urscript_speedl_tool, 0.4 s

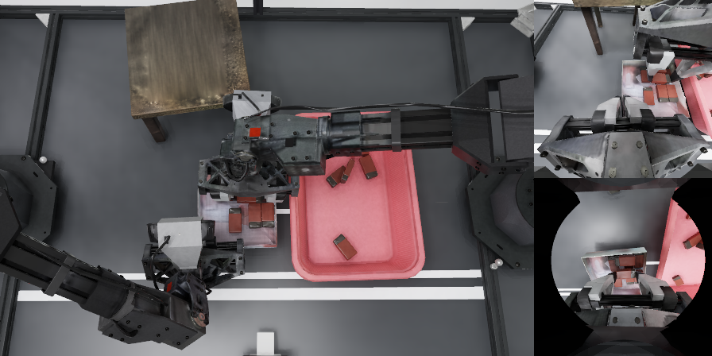R -25 727 190, -1 100 -9, 100 1 -2, 43. L -110 741 140, -4 66 75, 100 0 6, 2. Camera 795, 1 96 29, 100 -1 0

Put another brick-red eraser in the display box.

speedl(in_tool([0.007, -0.002, 0.007, 0.00, 0.00, 0.00]), a=5) # right
rq_move(104) # right
speedl(in_tool([-0.001, -0.001, 0.000, 0.00, -0.01, 0.00]), a=5) # left
rq_move(255) # left
